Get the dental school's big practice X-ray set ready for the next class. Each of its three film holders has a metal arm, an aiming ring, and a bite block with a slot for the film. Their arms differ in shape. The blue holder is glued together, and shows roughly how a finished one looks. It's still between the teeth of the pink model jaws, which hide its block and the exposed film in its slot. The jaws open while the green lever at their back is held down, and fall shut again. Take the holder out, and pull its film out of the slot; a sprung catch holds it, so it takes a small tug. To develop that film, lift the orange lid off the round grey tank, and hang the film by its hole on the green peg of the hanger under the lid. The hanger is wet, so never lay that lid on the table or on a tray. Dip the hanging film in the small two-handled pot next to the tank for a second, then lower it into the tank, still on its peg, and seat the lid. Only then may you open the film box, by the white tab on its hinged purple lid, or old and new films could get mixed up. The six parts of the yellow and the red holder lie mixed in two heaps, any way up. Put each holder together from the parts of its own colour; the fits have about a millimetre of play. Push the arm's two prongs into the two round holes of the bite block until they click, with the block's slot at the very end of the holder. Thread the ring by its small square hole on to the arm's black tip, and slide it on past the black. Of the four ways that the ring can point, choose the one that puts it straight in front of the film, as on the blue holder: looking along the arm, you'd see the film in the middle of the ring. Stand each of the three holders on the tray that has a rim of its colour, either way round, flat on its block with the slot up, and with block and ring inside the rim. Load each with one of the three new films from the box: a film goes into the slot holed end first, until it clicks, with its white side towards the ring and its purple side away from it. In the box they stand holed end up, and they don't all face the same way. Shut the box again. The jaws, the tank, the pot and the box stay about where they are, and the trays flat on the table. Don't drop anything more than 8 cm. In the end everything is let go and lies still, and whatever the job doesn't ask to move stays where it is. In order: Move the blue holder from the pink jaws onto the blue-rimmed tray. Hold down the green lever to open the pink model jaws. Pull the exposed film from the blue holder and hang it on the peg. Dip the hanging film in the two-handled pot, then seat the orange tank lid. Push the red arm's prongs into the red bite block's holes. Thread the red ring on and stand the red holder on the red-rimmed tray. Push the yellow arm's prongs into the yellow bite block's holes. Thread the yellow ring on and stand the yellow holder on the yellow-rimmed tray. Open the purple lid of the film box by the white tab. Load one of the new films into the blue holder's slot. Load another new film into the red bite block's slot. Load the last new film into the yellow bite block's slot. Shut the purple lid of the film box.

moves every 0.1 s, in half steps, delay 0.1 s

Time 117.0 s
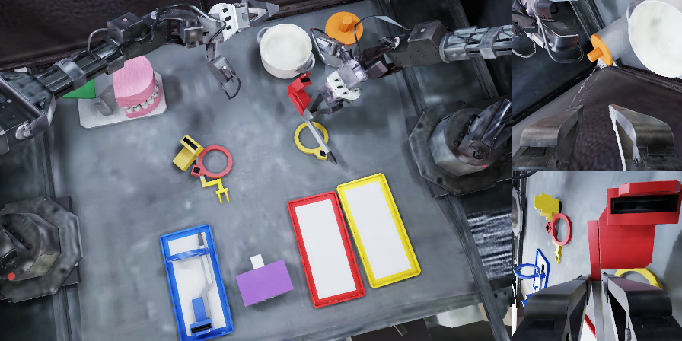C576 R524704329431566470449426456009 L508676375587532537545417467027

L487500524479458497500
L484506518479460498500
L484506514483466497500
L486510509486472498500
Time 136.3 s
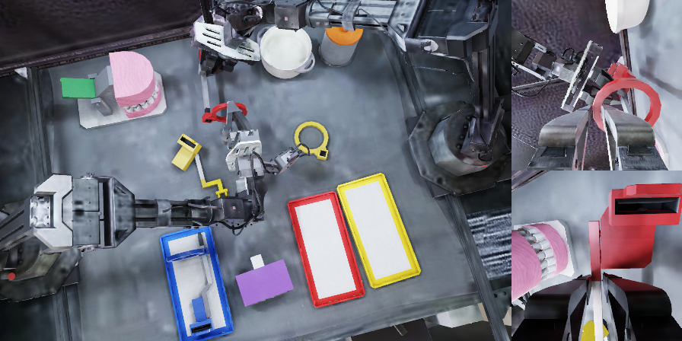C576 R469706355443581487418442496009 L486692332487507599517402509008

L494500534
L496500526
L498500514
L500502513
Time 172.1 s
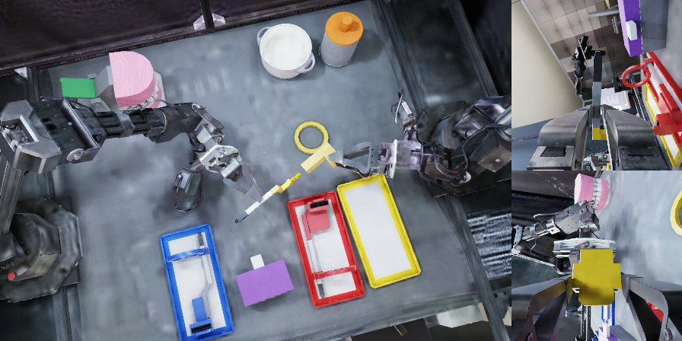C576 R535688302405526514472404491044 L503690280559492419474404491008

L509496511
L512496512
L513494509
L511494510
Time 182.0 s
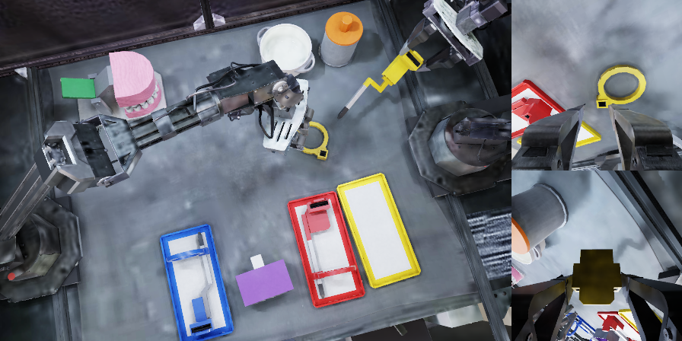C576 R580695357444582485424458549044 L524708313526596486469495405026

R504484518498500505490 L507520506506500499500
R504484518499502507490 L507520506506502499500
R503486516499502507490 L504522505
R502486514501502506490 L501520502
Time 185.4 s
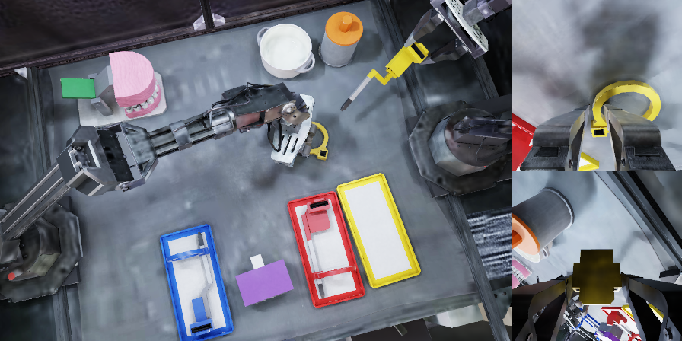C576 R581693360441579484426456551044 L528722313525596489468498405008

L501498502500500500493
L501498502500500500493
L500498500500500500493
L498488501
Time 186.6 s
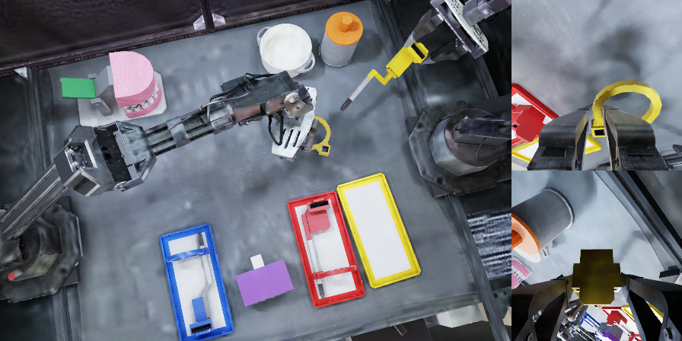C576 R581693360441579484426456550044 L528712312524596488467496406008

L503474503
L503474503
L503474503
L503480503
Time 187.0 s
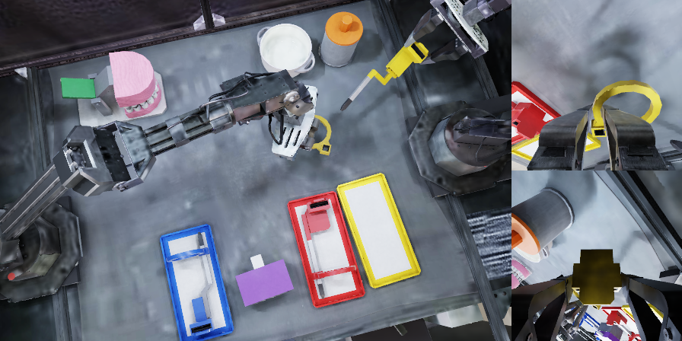C576 R581692360441579484426456550044 L528710312524596489468497405008

L501488502
L501494502
hold
hold
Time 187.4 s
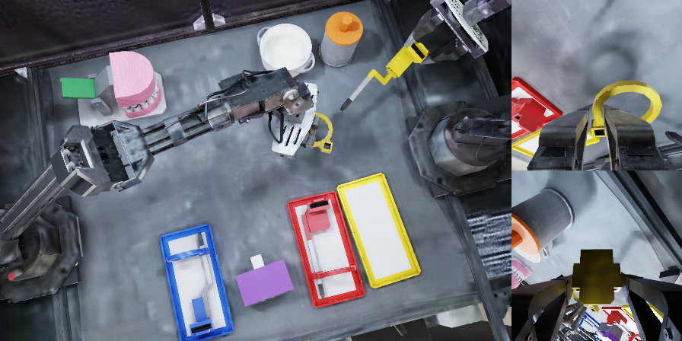C576 R581692360441579484426456550044 L528708313525596489468498405008

hold
L508494490504506494493
L519490480505514487493
L529488462509524481493
L535492447510532478493
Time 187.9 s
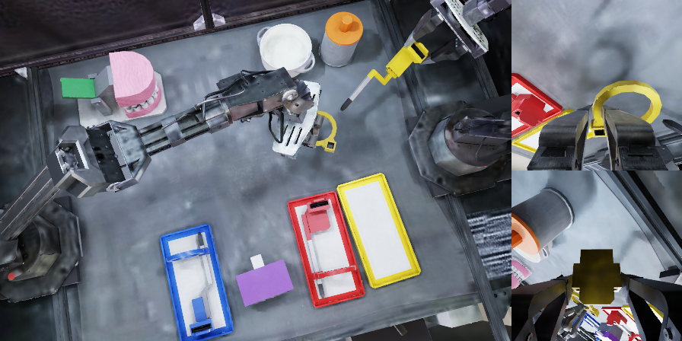C576 R581692360441579484426456550044 L531706311532594491462504407008

L535494438512534474493
L533494434512534473493
L528494432513532472493
L525494434515530471493
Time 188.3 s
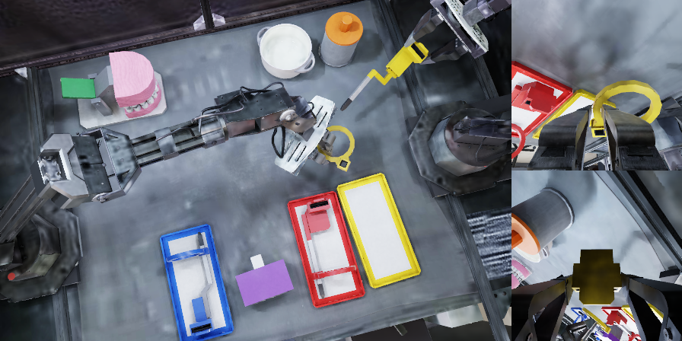C576 R581692360441579484426456550044 L537702301546588490446519418008

R489484496496500500490 L518496434518528472493
R477466493493500499490 L512498435520526471493
R454456486487498495490 L505502443520522476493
R436456476483494492490 L500502452519518478493
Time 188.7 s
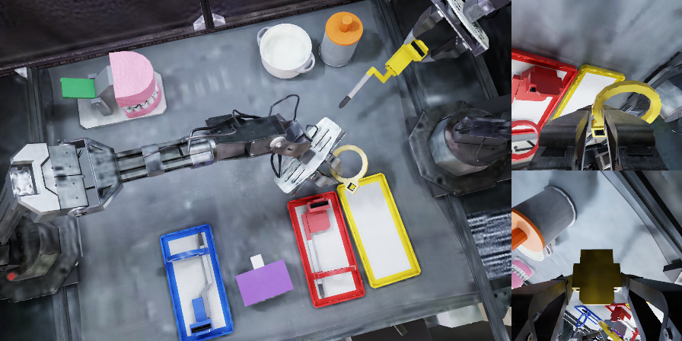C576 R578688360442579481427459554044 L541699290560579492439539431008

R431460474481494493490 L494508459518516483493
R428466474481494491490 L489510466519512485493
R425472475480496490490 L485512467522512485493
R421478472477494489490 L483514468522512485493
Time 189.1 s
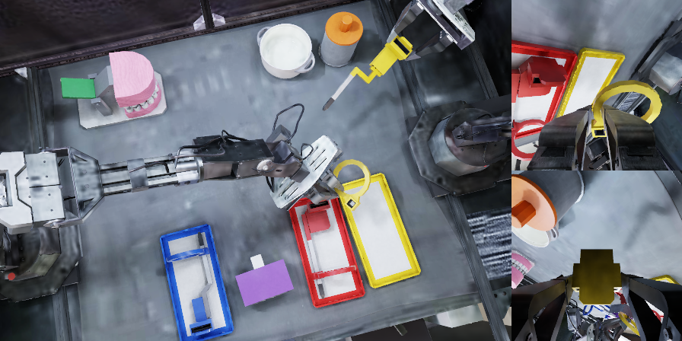C576 R566682356447579471424470557044 L540698284569573495439554442008

R419482473476494487490 L478516471525510486493
R419486473475494485490 L470520474525508488493
R419490473475496485490 L468520477526506490493
R418494476476496482490 L461524483529506491493
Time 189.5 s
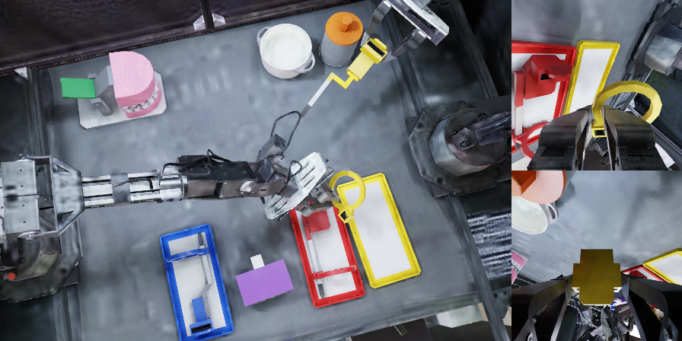C576 R552679352454578458421485559044 L537697279575566501442568454008

R417498477476496480490 L457526487530504493493
R418500476476496482490 L455526492530502493493
R419506478478498481490 L449528495531502497493
R420510480477498480490 L445532499532502498493
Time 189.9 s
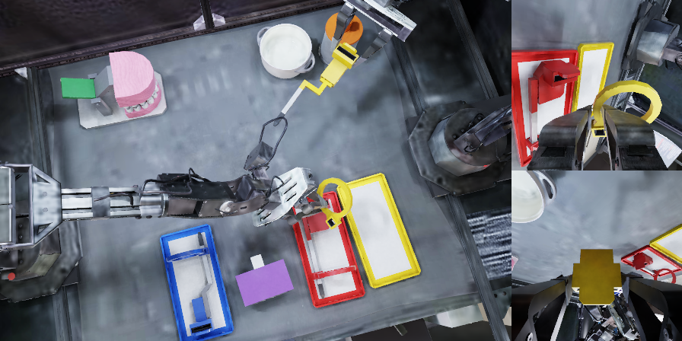C576 R538679348463576447420502560044 L530698278580559511447578468008

R424512482477498480490 L445532499533502500493
R424518482479498479490 L438534504536502501493
R423522485478500477490 L433534507537500503493
R432522485482500480490 L436534510533498505493
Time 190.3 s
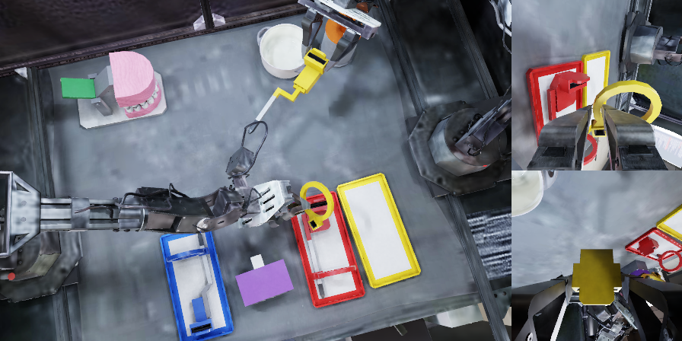C576 R525682347473573437422521558044 L522699278582553522449585484008

R433528484484500479490 L430534515534498506493
R433534484483502477490 L422536516539496508493
R448528487488502484490 L434534515533498509493
R453526484489502485490 L429534517534498511493
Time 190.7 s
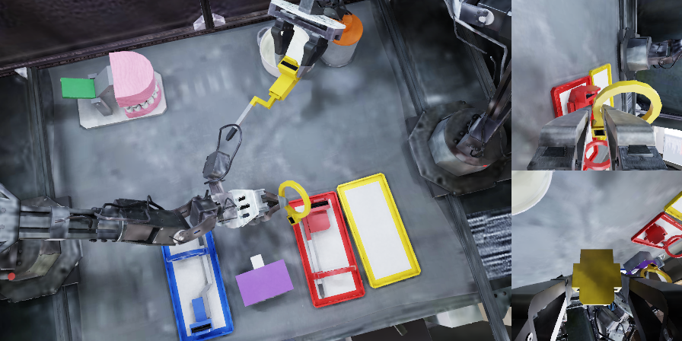C576 R514688345480569430426536557044 L512700281581548534449586499008

R452530482488504484490 L418534522537496514493
R461524483490502487490 L430534519530496513493
R464520475491502489490 L430532519533498514493
R462518471491504491490 L420532523538498516493
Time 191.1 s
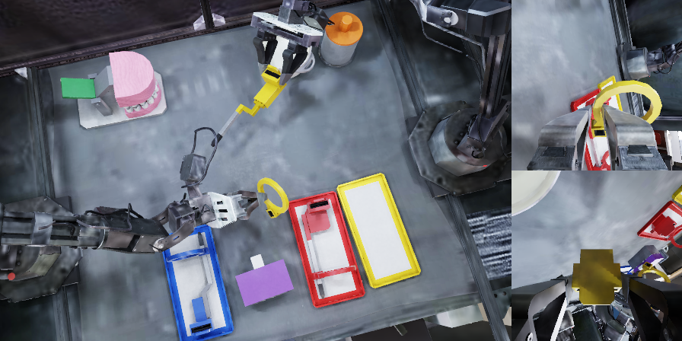C576 R508693344484566427430544556044 L503700284579544543448584511008

R470512474492504493490 L429532522531496514493
R471504471494502496490 L426528521532496516493
R473500470493502499490 L417526525537496518493
R479498472494502501490 L428526520533498518493
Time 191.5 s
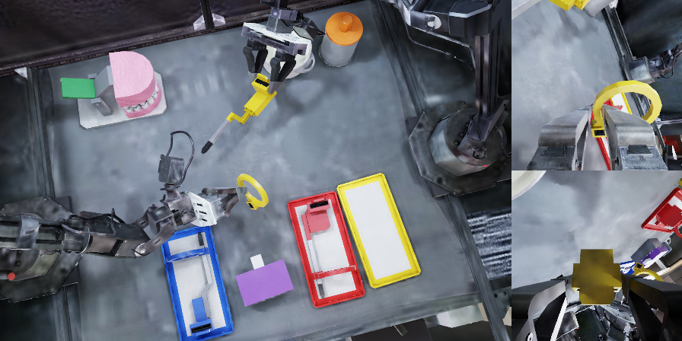C576 R502696340484563424433550555044 L491700289576537554443578526008

R486496480 L425526524533496520493
R494494487 L417522525536496521493
R498494492 L430522521531498519493
R498494492 L429520524532498521493
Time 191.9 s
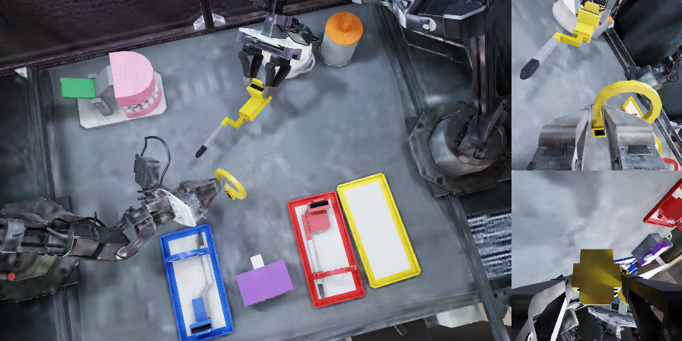C576 R501697338484562423433550554044 L480699293573530562439570537008

R498494492 L428518525534498522493
R498494492 L437520520529498520493
R499494494 L442520518526498519493
R500494496 L446520516524498518493
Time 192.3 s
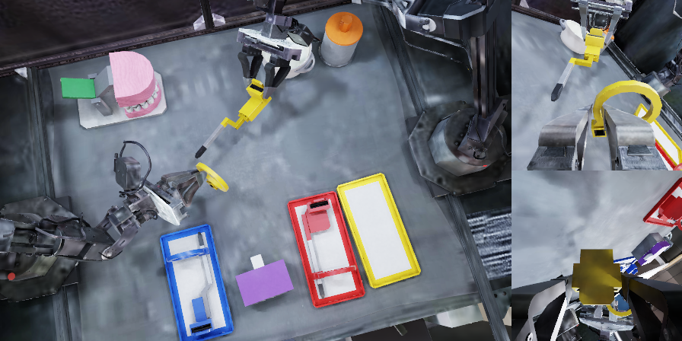C576 R500697338484562423433551554044 L472698297570524567435560546008

R501494497 L448518517524498518493
R502494499 L454520515519498518493
R500494500 L466522511515500517493
R500494500 L470522512512500516493
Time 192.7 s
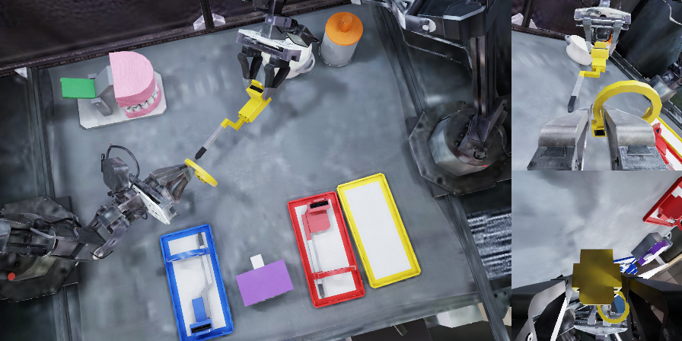C576 R500697338484562423433551554044 L467697299568520570433554550008

R500494500 L472522515512498516493
R500494500 L472522520514498516493
L472522520514498516493
L471524518512498516493
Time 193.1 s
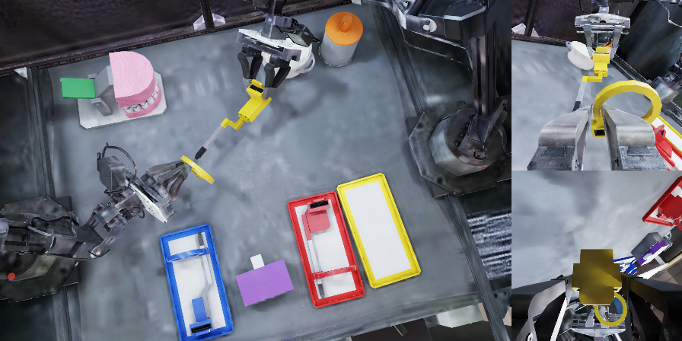C576 R500696338484562423433551554044 L466695302568517572432551553008

L472528515510498517493
L476530511508500516493
L479530507505500515493
L480532505505500515493
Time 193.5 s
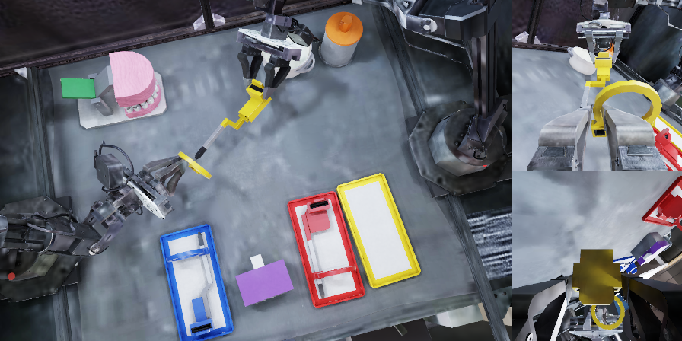C576 R500696338484562423433551554044 L465694303567515572431549554008

L480532505505498515493
L480532505505498515493
L481532502504500514493
L486522502502500510493
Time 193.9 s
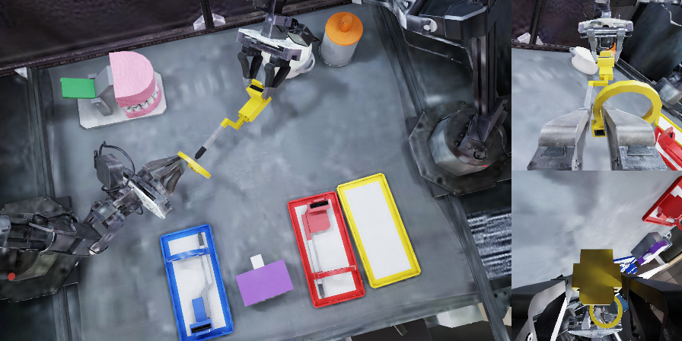C576 R500696338484562423433551554044 L464697303566517573429546554008

L490514502501500506493
L494508501
L496504502
hold
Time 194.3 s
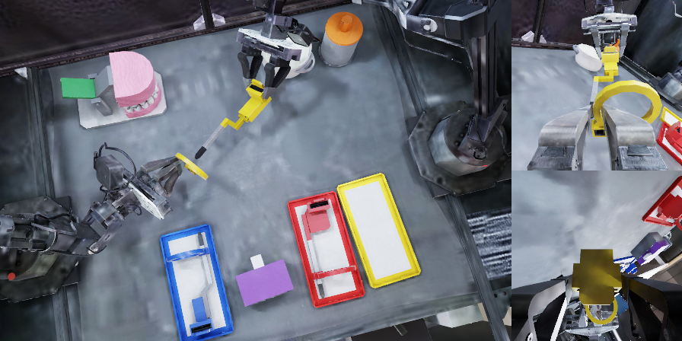C576 R500696338484562423433551554044 L462698303566518573428544554008

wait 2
L502504508503502501493
L500506515505504502493
L499504518
L502502514
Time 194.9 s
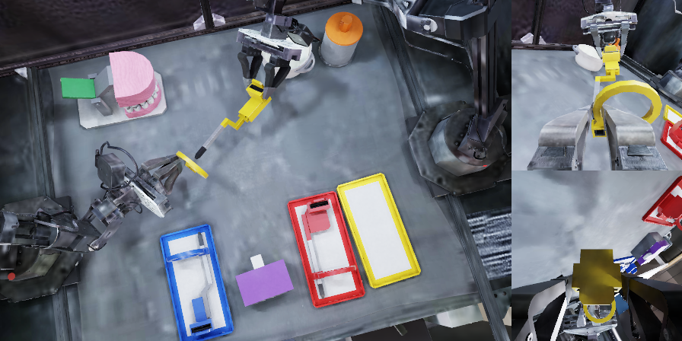C576 R500696338484562423433551554044 L462699306567517572428541556008

L504500509
L505500506
L508498507
L510496508
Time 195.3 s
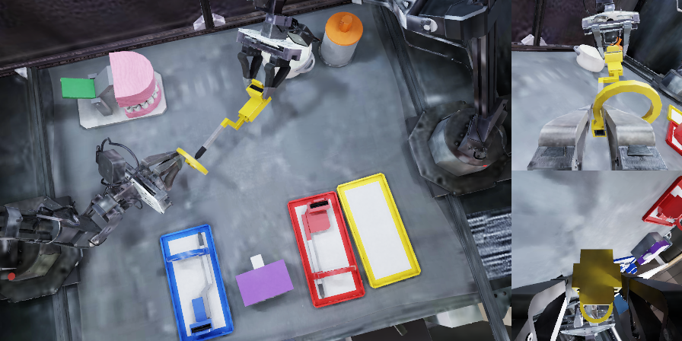C576 R500696338484562423433551554044 L462700307567518572428540557008

L512496508
L515492509
L517494508
L515492509
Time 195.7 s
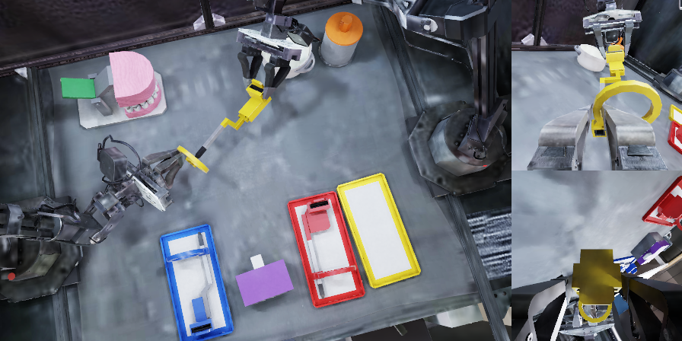C576 R500696338484562423433551554044 L463700308567518572428540557008

L517492508
L517492508
L514492507
L512492503
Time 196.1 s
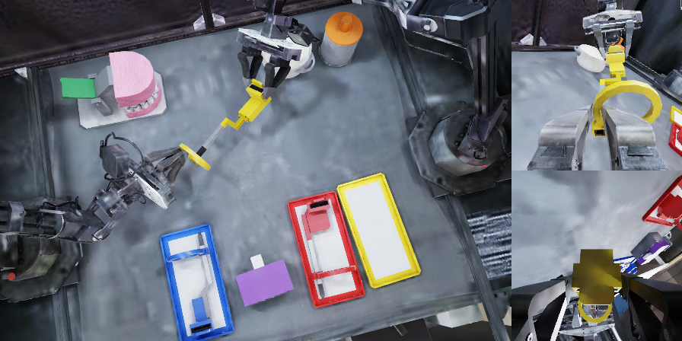C576 R500696338484562423433551554044 L464700309567518572428540557008

L511492504
L510492502
L510492502
L509494500
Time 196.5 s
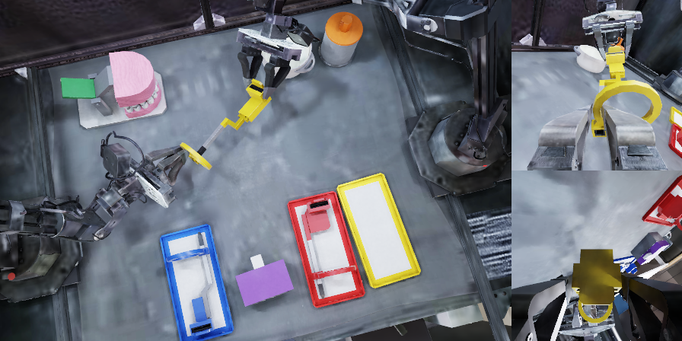C576 R500696338484562423433551554044 L464700310567518572428541557008

L504496500
L502498499
L502498499
hold
L509498511
L517496523
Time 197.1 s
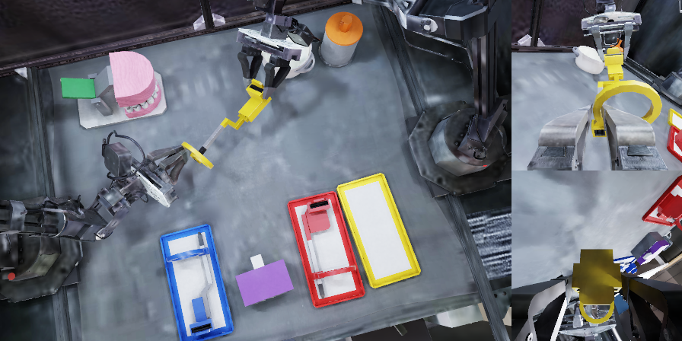C576 R500696338484562423433551554044 L465699310567517572429541557008

L514498520
L513500518
L514502516
L515500519
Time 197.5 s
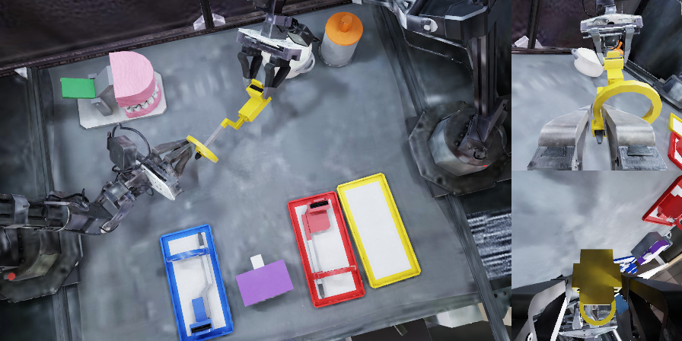C576 R500696338484562423433551554044 L468699313567517572429542556008

L509502516
L508500512
L509500511
L510500513
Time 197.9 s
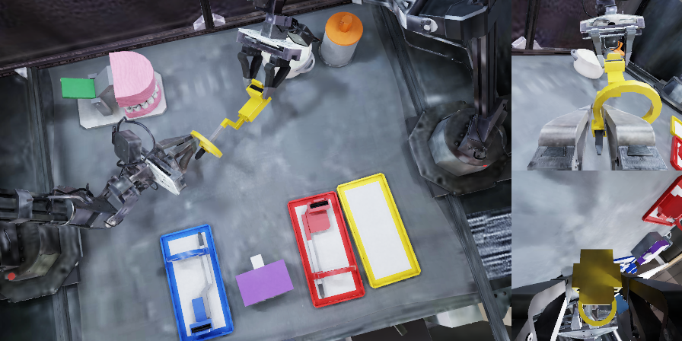C576 R500696338484562423433551554044 L470698316567517572429543556008

L509500516
L509500514
L506500508
L503500503
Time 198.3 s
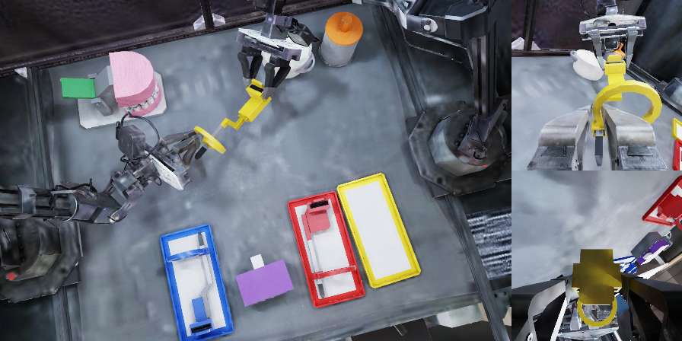C576 R500696338484562423433551554044 L471698318567517572429543556008

hold
hold
hold
hold
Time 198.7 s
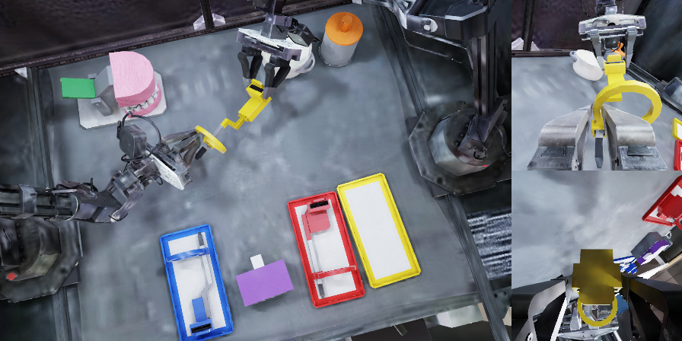C576 R500696338484562423433551554044 L471698318567517572429542556008

hold
L500500500501500502515
L500502500501500502515
L500500500500500500511
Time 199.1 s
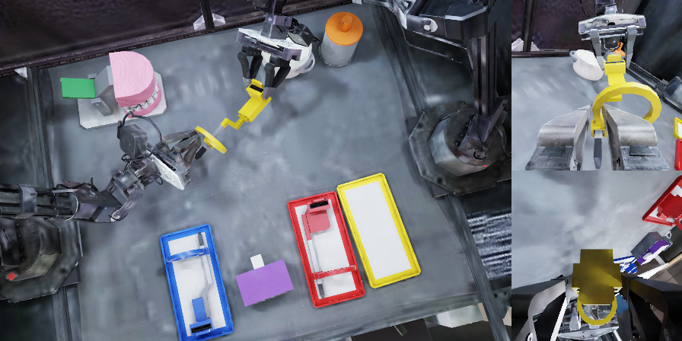C576 R500696338484562423433551554044 L471698318567517572429541557020

hold
hold
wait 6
L484496483
L469492466
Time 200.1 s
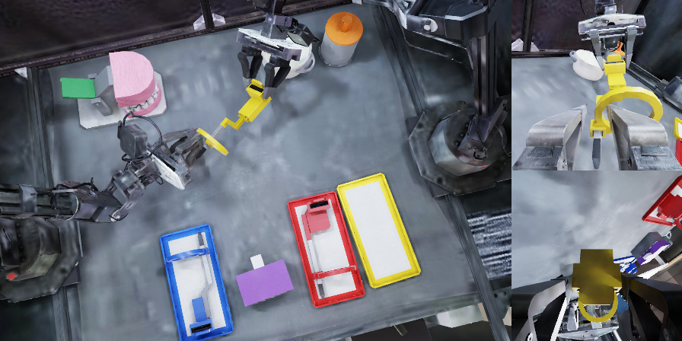C576 R500696338484562423433551554044 L471698318567517573428541556021

R516496488503492501490 L465490457499500512500
R531492477504484505490 L469494457500498524500
R553488462505474511490 L487508466496502535500
R564488453506468513490 L502520475492506539500
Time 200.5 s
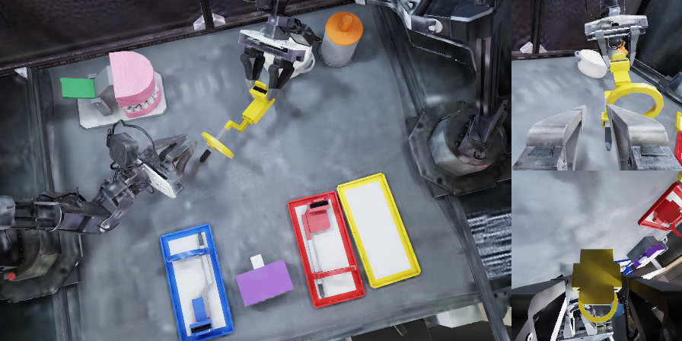C576 R504694335487563423427547550044 L466697312564524573424532556021

R553492462504476509490 L509518485491504528500
R554492460503476507490 L520514482489510523500
R561494456502472510490 L529514478488516526500
R555496462502474508490 L529510478488516521500
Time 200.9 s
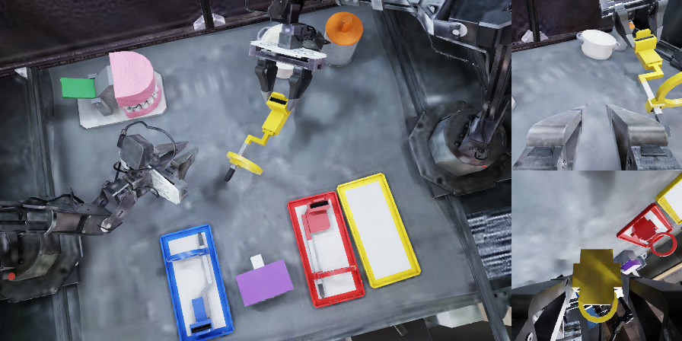C576 R514692328495564424417540539044 L468701309561540568421521558021

R558498458500474509490 L535510475487518519517
R563498456501472511490 L538510472487520519517
R557500461500476509490 L533508476490518516510
R558502458500474509490 L536502473489522514500
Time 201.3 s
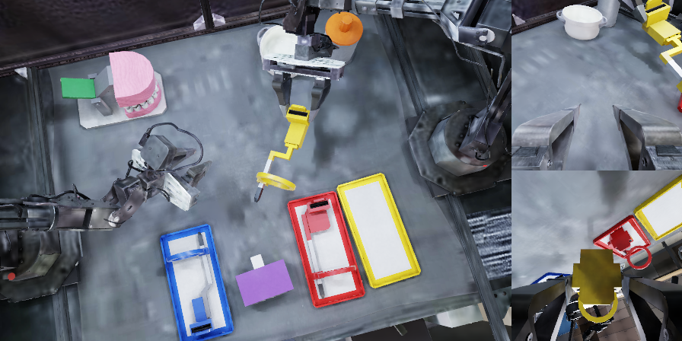C576 R523690321502565424409533526044 L473704305562553558426515566037

R565504455501472511490 L542502467489528514500
R557506461500476509490 L538500472489524509500
R558508458500476509490 L539498469488526508500
R562512454499474512490 L541500466489530509500
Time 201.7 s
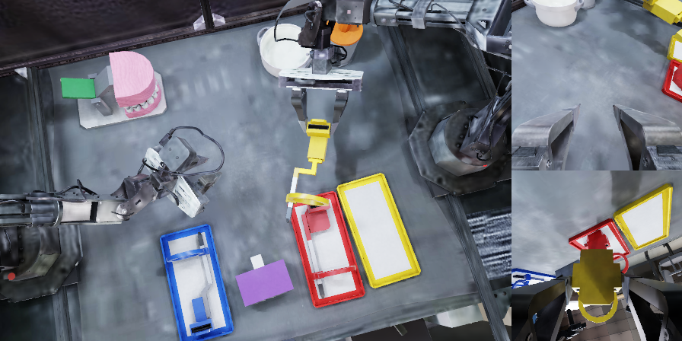C576 R532689314508566425404525512044 L478705300565561545435514575037

R554510460499476512490 L537500470491526509500
R557516456498474510490 L538500467490528507500
R562522454497472512490 L542498461489532505500
R554522460498476510490 L536496468491528504500
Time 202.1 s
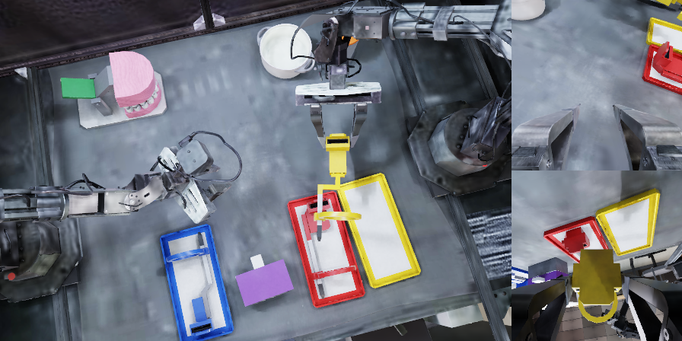C576 R541690306513566426401515497044 L484705294568567529449515585037

R553528458498478510490 L537496465491532504500
R556538454499476512490 L540494462491536504500
R546534461498480510490 L534492469494530501500
R541542464499482507490 L533492467494532501500
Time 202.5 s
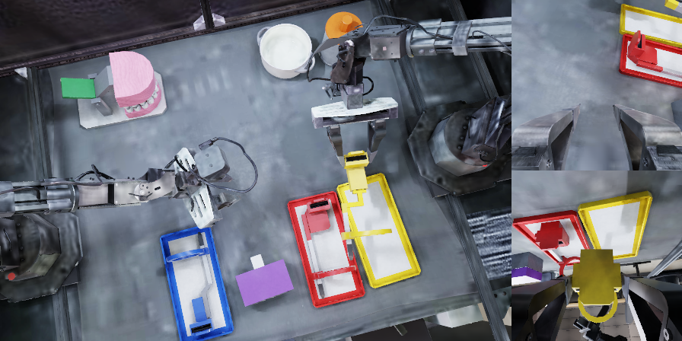C576 R549694299517568429402506483044 L490706288570570513465518592037

R541552466499482507490 L538490463493538499500
R540562468500482504490 L540488457489544496500
R538564474501484502490 L540486457489544494500
R534560482499488498490 L538486458488544492500
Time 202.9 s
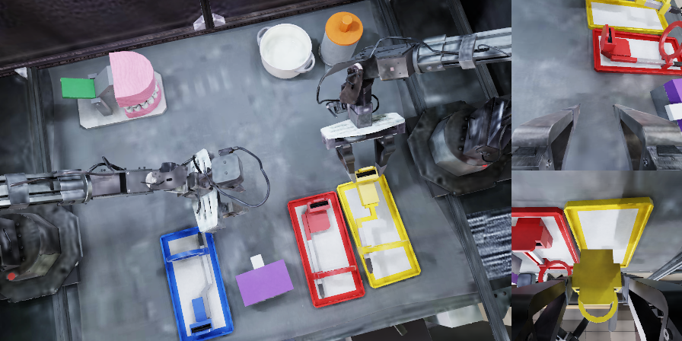C576 R554701294519570431404499473044 L495705282571570493488522597037

R530558488499490494490 L534486460490544492500
R523540492498494492490 L531484462491544489500
R515526495498498492490 L529484462490544487500
R514518496498498492490 L525484464489544485500
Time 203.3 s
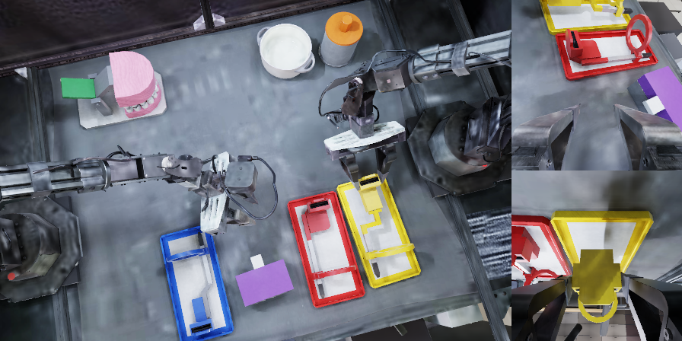C576 R556706293520570432405499470044 L500705276569566470515527595037

R513516499498498492490 L522486466486544484500
R514514498498498492490 L516486468487544482500
R513514499498498492490 L513486472486544480500
R510510498 L511486475485542478500
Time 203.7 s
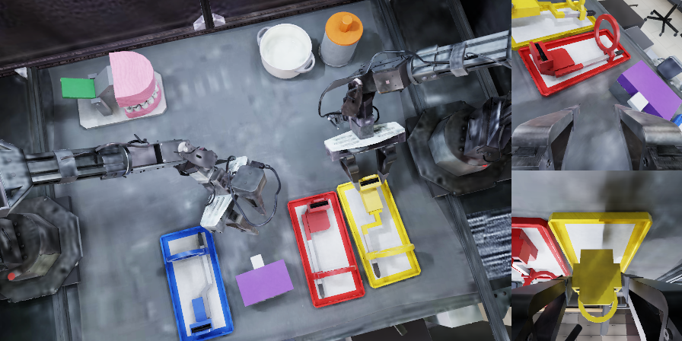C576 R557707293522570432405501470044 L503705271563558449542530586037

R506508499 L506488475485540478500
R504504500 L502486479484540474500
L501488482483538473500
L498488486482536471500
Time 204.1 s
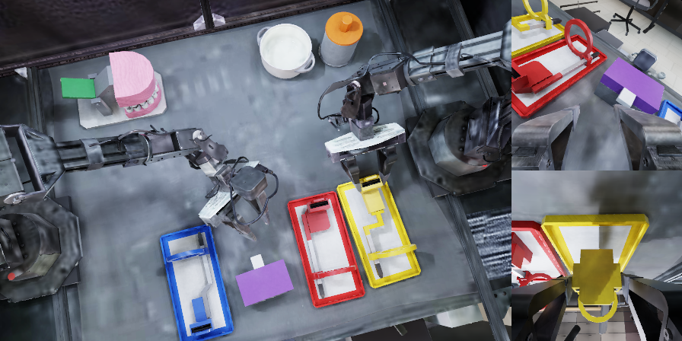C576 R558708293523569432405502469044 L503706267555546430565530570037

L496490486482536471500
L491490486481534469500
L489492490480532467500
L487492491479530464500
